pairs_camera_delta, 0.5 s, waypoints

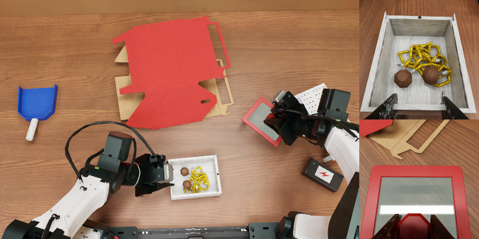R 262 0 876, -52 -17 84, 67 -69 28, 22. L -29 158 836, 81 17 56, 7 93 -37, 40. Camera 910, 0 -33 -94

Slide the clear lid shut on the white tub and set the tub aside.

R: position x=-58 y=+75 z=-47 rotation rx=+1.6 ry=-8.2 rz=-37.5 grip=-11 | L: position x=+4 y=-52 z=+15 rotation rx=+2.5 ry=+0.9 rz=+0.4 grip=-10
